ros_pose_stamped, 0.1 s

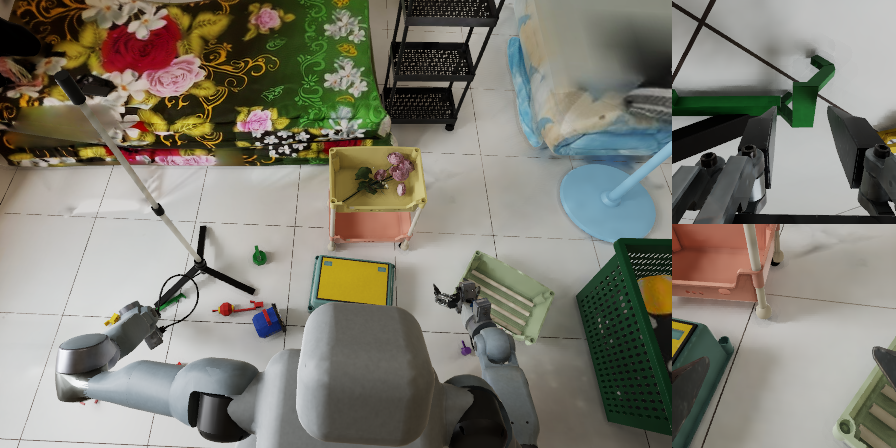R 429 -329 241, 79 21 -57, 26 -97 0, 101. L 290 687 50, 26 31 -91, -66 75 7, 34. Camera -48 40 1535, 45 1 -89, 6 -100 2
right_pose: {position: {x: 0.4288, y: -0.3294, z: 0.2414}, orientation: {x: -0.879, y: -0.115, z: -0.460, w: 0.060}}
right_gripper: {position: 0.1014}
left_pose: {position: {x: 0.2904, y: 0.6870, z: 0.0504}, orientation: {x: -0.338, y: 0.918, z: 0.102, w: 0.179}}
left_gripper: {position: 0.0337}

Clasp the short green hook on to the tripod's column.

left_pose: {position: {x: 0.2919, y: 0.6923, z: 0.0443}, orientation: {x: -0.343, y: 0.917, z: 0.099, w: 0.177}}
left_gripper: {position: 0.0342}
